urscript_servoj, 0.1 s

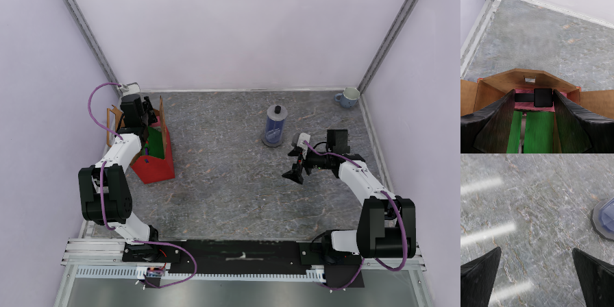R joints 0 78 43 -21 -58 -51, 283 -171 126, 28 86 -43, 95 -32 -1, 86. L joints 4 94 64 4 -11 -8, 480 368 172, 86 26 -44, 31 -95 4, 43. Camera -153 -5 970, 50 4 -87, 2 -100 -4
servoj([-0.0003, 1.3535, 0.7489, -0.3717, -1.0197, -0.8934]) # right
rq_move(0) # right
servoj([0.0774, 1.6424, 1.1156, 0.0719, -0.1946, -0.1421]) # left
rq_move(126) # left

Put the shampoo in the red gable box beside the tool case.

servoj([0.0720, 1.6525, 1.0761, 0.1264, -0.1922, -0.1388]) # left
rq_move(200) # left
